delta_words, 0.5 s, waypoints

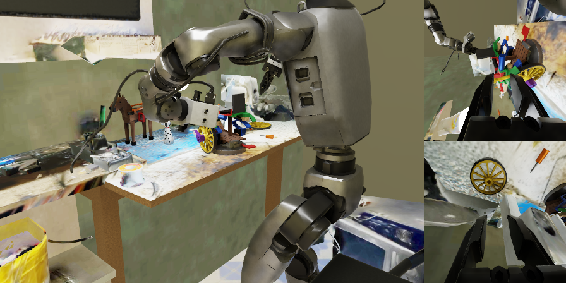R 164 169 1134, -39 92 7, -24 -3 -97, 30. L -10 181 830, 59 26 76, -19 97 -17, 23. Camera 302, 0 29 96, 100 0 0

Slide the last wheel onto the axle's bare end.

R right 7 down 75 away 11 tipaway 2 ccw 3 tipleft 1 open 1 L right 0 open 1
